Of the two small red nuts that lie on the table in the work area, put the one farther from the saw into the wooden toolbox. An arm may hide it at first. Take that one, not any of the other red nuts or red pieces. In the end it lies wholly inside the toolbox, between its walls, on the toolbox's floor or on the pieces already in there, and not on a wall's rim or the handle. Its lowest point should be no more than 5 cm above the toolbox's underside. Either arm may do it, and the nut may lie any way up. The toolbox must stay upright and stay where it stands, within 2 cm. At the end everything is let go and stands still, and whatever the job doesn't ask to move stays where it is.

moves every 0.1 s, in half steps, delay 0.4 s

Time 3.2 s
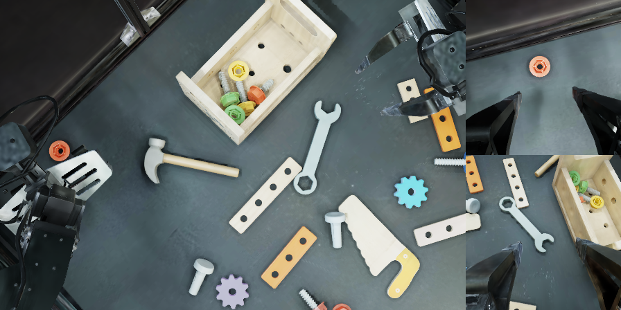C587 R546655280433566466446488583060 L433674254469587540583504556059

hold
L489514508
L479532515
L474548522
L477554519
L483550517
L488542514
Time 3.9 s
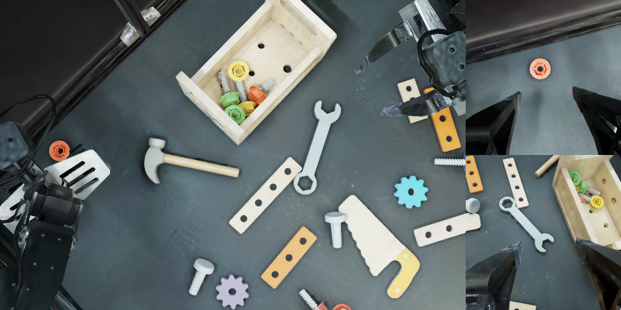C587 R546655280433566466446488583060 L431675255469586541583503555059

L490538510
L493532507
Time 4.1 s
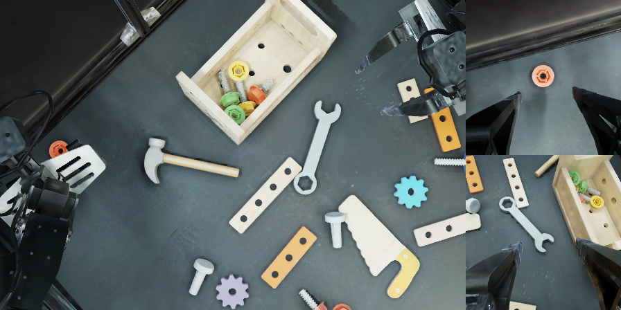C587 R546655280433566466446488583060 L429679257469586541583503555059

L494528506
L494526506
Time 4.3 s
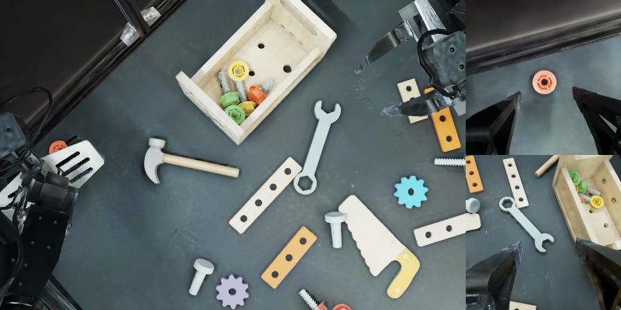C587 R546655280433566466446488583060 L427682259469586541583504555059

L496526504
L496524504
